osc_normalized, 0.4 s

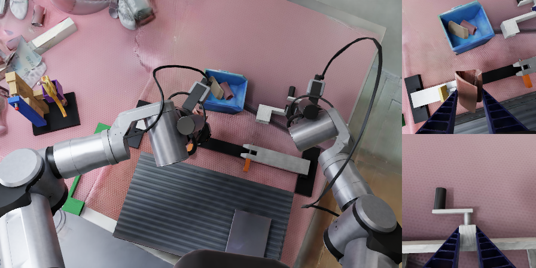R 615 -237 16, 58 -7 -81, -11 -99 0, 25. L 480 78 153, 45 -16 -88, -37 -93 -2, 41. Camera 137 17 1105, 31 4 -95, 13 -99 0

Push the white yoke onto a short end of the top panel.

[0.000, 0.000, 0.000, 0.000, 0.000, 0.000, 1.00, 0.281, -0.097, 0.004, -0.048, -0.134, 0.042, 1.00]
